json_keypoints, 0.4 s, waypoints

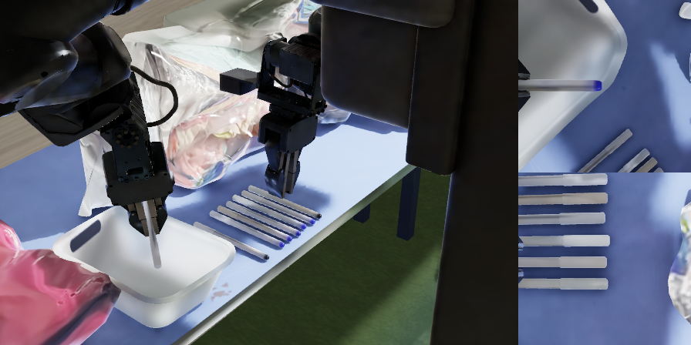R 172 -35 46, 3 11 -99, 0 -99 -11, 16. L 197 231 105, 15 -28 -95, -65 -75 12, 8. Camera -499 881 724, 53 -68 -50, -79 -62 0
{"right": {"points": [169.2, -48.7, 165.2, 172.2, -17.1, 48.1, 172.2, -52.6, 44.0]}, "left": {"points": [179.5, 264.2, 218.9, 188.0, 220.3, 106.7, 206.0, 241.3, 103.3]}}

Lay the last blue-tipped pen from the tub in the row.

{"right": {"points": [157.5, -58.4, 176.8, 163.6, -21.7, 61.4, 163.7, -56.5, 55.7]}, "left": {"points": [179.1, 264.2, 219.3, 190.0, 223.3, 106.6, 202.9, 238.4, 104.2]}}
